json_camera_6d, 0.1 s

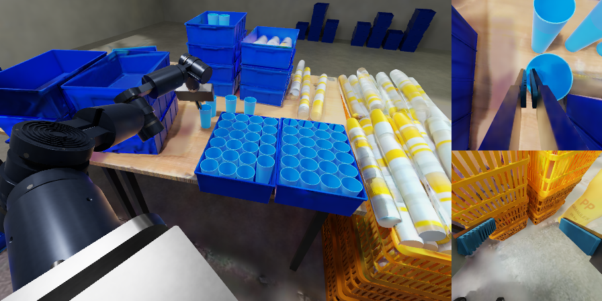R 697 527 466, 54 17 82, 67 50 -55, 92. L -128 -214 1053, 4 33 94, 100 4 -6, 5. Base. Head 48 41. Camera 645, 0 -75 -66
{"right": {"position": [0.697, 0.527, 0.466], "rotation": [0.508, -0.847, -0.160, 0.668, 0.504, -0.548], "gripper": 0.092}, "left": {"position": [-0.128, -0.214, 1.053], "rotation": [0.057, -0.943, 0.327, 0.997, 0.040, -0.058], "gripper": 0.005}, "base": [0.000, 0.000, 0.000], "head": [0.837, 0.715]}

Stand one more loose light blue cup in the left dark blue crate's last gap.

{"right": {"position": [0.697, 0.527, 0.466], "rotation": [0.508, -0.847, -0.160, 0.667, 0.504, -0.548], "gripper": 0.092}, "left": {"position": [-0.128, -0.214, 1.053], "rotation": [0.057, -0.943, 0.327, 0.997, 0.040, -0.058], "gripper": 0.000}, "base": [0.000, 0.000, 0.000], "head": [0.834, 0.715]}
